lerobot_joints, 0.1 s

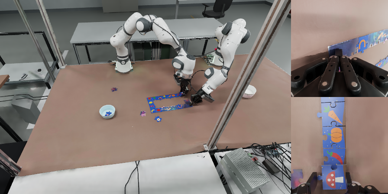R joints 54 43 -7 -96 4 138 133, 456 -24 25, 2 -4 -100, -100 -6 -2, 53. L joints -20 56 -22 -87 -29 157 -6, 587 6 16, 1 -57 -82, 1 -82 57, 0. Camera 1492 -486 987, -73 9 -68, 12 99 0
{"right_j1.pos": 54.2, "right_j2.pos": 42.5, "right_j3.pos": -6.9, "right_j4.pos": -96.0, "right_j5.pos": 4.4, "right_j6.pos": 138.3, "right_j7.pos": 132.5, "right_grip.pos": 61, "left_j1.pos": -20.2, "left_j2.pos": 55.9, "left_j3.pos": -22.0, "left_j4.pos": -87.1, "left_j5.pos": -29.1, "left_j6.pos": 156.9, "left_j7.pos": -5.6, "left_grip.pos": 0}

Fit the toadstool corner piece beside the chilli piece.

{"right_j1.pos": 52.9, "right_j2.pos": 43.7, "right_j3.pos": -5.3, "right_j4.pos": -94.1, "right_j5.pos": 6.3, "right_j6.pos": 138.2, "right_j7.pos": 131.6, "right_grip.pos": 49, "left_j1.pos": -20.5, "left_j2.pos": 56.6, "left_j3.pos": -21.7, "left_j4.pos": -86.3, "left_j5.pos": -28.9, "left_j6.pos": 156.7, "left_j7.pos": -5.8, "left_grip.pos": 0}
